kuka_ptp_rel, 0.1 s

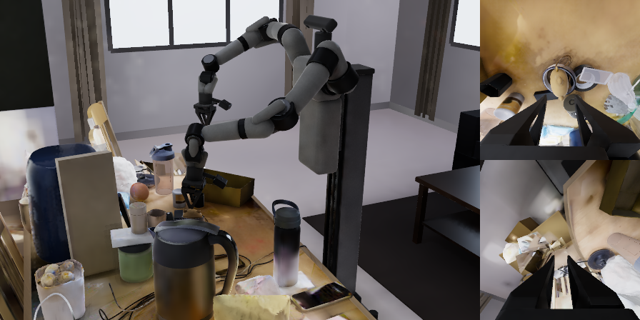R joints -64 92 -74 -104 -28 -40 -52, 306 -384 212, 0 1 -100, 66 75 1, 21. L joints -49 15 -51 -64 -106 -71 -21, 494 77 81, 9 -4 -100, 45 89 0, 48. Camera 913 1703 845, -32 -88 -34, -94 34 0

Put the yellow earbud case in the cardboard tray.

R: GRIP(21.1)
L: PTP_REL {A1 0.70, A2 -1.26, A3 0.10, A4 2.00, A5 -2.90, A6 0.71, A7 2.26}
L: GRIP(48.6)
